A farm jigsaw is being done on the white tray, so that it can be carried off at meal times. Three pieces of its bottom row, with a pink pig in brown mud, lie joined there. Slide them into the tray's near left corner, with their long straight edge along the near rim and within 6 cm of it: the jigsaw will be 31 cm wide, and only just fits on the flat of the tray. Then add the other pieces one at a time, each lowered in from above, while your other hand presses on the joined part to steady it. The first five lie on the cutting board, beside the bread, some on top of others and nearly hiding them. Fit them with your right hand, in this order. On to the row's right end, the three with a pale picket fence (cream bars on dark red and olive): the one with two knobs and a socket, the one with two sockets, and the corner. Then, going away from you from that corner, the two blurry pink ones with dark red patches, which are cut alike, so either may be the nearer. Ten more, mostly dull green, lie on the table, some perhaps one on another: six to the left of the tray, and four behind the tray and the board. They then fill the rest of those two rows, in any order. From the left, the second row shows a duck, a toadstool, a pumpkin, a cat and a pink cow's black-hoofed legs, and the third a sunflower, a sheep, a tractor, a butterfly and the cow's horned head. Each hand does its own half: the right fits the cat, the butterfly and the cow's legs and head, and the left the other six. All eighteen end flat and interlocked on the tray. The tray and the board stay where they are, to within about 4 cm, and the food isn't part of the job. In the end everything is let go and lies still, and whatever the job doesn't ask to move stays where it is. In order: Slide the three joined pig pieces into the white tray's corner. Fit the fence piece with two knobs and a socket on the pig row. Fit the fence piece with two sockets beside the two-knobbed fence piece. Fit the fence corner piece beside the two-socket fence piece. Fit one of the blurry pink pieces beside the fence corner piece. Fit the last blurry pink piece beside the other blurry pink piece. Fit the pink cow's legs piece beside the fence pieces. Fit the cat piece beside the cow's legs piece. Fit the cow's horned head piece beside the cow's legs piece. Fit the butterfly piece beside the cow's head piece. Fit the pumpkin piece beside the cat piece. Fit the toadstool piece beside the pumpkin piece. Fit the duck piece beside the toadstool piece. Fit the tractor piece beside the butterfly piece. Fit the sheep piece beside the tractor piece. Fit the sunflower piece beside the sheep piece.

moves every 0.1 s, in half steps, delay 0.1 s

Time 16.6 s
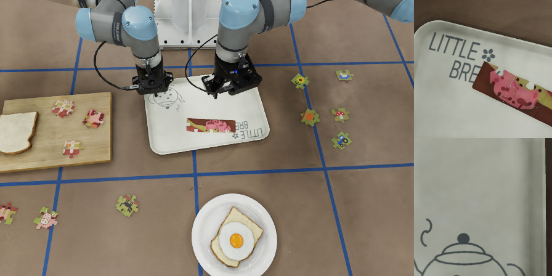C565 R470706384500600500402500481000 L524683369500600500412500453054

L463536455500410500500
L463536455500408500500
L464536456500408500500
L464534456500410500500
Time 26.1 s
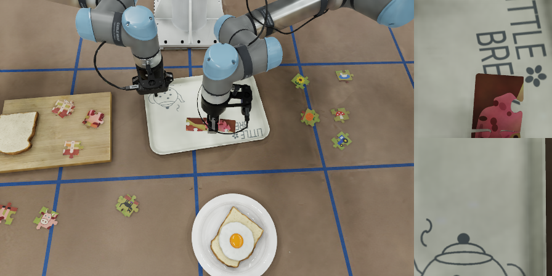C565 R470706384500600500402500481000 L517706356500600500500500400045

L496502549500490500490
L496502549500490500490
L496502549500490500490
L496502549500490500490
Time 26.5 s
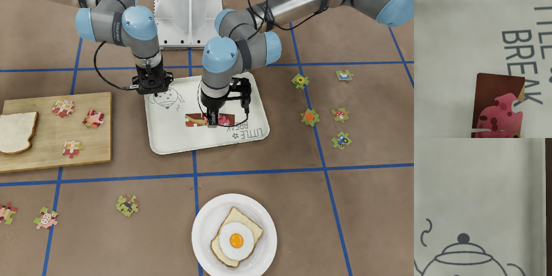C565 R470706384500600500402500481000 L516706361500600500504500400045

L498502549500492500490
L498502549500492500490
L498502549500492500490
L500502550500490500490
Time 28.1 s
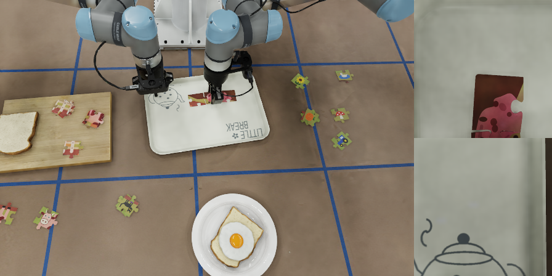C565 R470706384500600500402500481000 L519706382500600500519500402045

L519502526
L521502522
L522502520
L520500520
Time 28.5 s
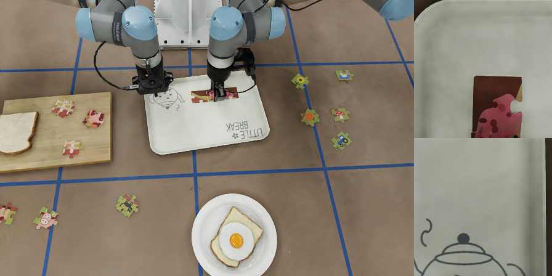C565 R470706384500600500402500481000 L521706384500600500519500402045

L519500517
L517500516
L516500513
L515500511
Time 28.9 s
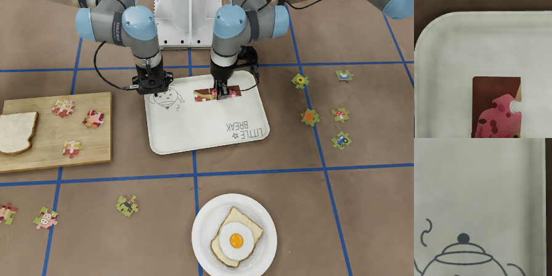C565 R470706384500600500402500481000 L523706386500600500519500402045

L513500510
L513500510
L511500509
L509500508
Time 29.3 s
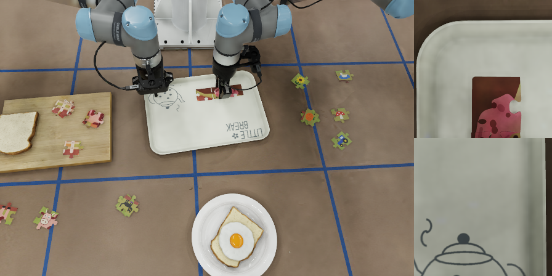C565 R470706384500600500402500481000 L525706387500600500519500402045

L508500508
L508500508
L508500506
L508500506
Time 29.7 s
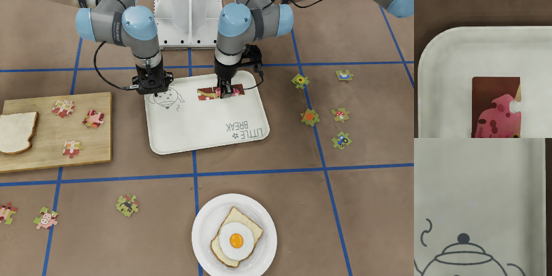C565 R470706384500600500402500481000 L526706387500600500519500402045

L508500506
L508500506
L507500505
L507500505
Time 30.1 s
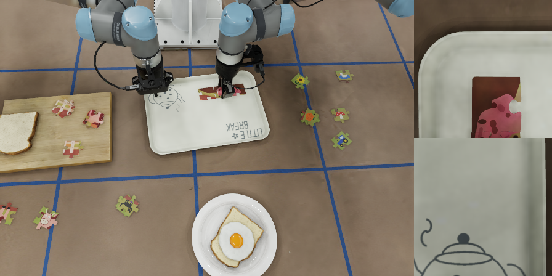C565 R470706384500600500402500481000 L527706387500600500519500402045

L507500505
L508500506
L508500506
L507500505
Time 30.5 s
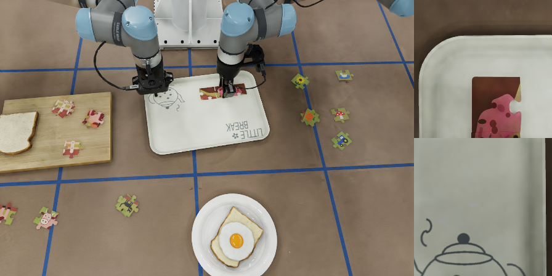C565 R470706384500600500402500481000 L528706388500600500519500402045

L505500504
hold
hold
hold
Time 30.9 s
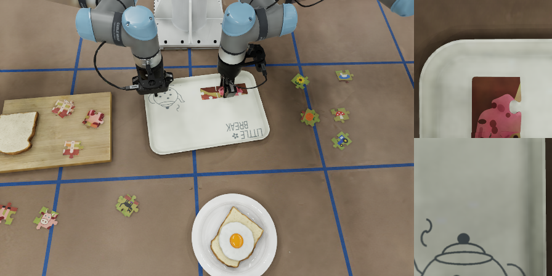C565 R470706384500600500402500481000 L529706388500600500519500402045

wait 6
L498500499
L496500498
hold
hold
hold
hold
hold
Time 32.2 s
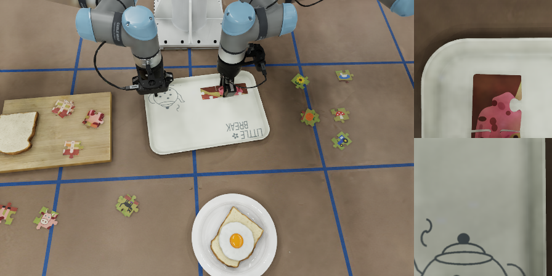C565 R470706384500600500402500481000 L528706388500600500519500402045

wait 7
L500500500500500500514
L500500500500500500509
L500500500500500500509
L500500500500498500509
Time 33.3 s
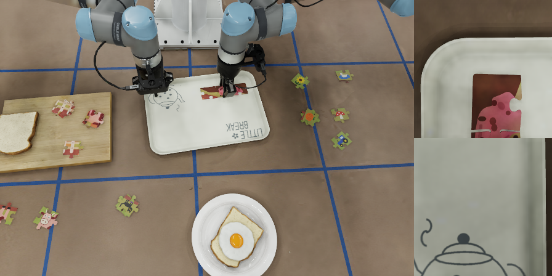C565 R470706384500600500402500481000 L528706388500600500519500402048

L500492500
L500484500
R498492499 L512480503500500500460
R498484499 L522476505500500500460
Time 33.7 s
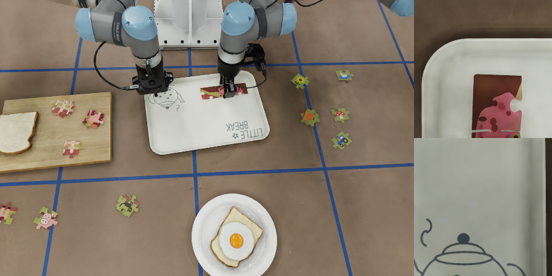C565 R470706384500600500402500481000 L528706388501600500520500402053

R498482499 L524482504500500500460
R500476500500500500540 L533486505
R501474498500500500540 L536490507500500500460
R499472497500502500540 L541492507500500500473
